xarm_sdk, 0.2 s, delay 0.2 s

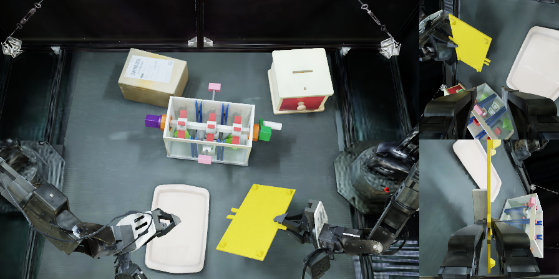R -136 -190 130, 26 84 -48, 54 29 79, 4. L -158 55 213, 20 -68 -70, -19 68 -71, 35. Camera -308 -24 1066, 37 0 -93, 0 -100 0
right.set_servo_cartesian([-136.4, -190.4, 130.2, 121.5, -22.4, 149.6])
right.set_gripper_position(54)
left.set_servo_cartesian([-157.7, 54.9, 212.7, -134.8, 0.2, -164.1])
left.set_gripper_position(474)

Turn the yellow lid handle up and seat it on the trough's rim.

right.set_servo_cartesian([-147.2, -171.5, 181.3, 161.1, -42.0, 99.3])
right.set_gripper_position(0)
left.set_servo_cartesian([-157.8, 54.9, 212.8, -134.7, 0.1, -164.2])
left.set_gripper_position(472)
